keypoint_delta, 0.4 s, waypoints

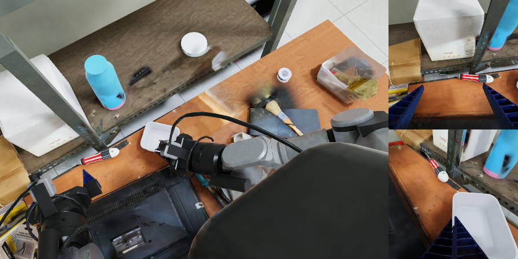R -110 881 249, -84 48 25, 22 -12 97, 2. L -325 760 136, -37 56 74, 90 2 43, 103. Camera 922, 0 94 34, 100 0 0

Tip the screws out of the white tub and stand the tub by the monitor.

R500505500495502478505497520
